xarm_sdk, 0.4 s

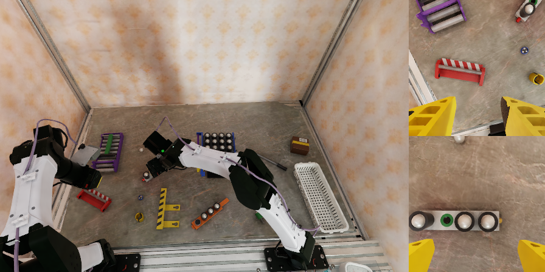R 349 146 74, 41 28 -87, 57 -82 0, 79. L 231 368 182, 25 -8 -97, -32 -95 0, 45. Camera -119 16 833, 62 -4 -78, -5 -100 2
right.set_servo_cartesian([348.7, 145.7, 73.6, -180.0, -29.7, 35.0])
right.set_gripper_position(723)
left.set_servo_cartesian([231.0, 367.7, 182.3, -179.9, -15.2, -18.6])
left.set_gripper_position(409)

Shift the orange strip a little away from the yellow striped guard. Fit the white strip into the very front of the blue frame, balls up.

right.set_servo_cartesian([356.2, 151.9, 60.8, -179.9, -29.8, 35.2])
right.set_gripper_position(729)
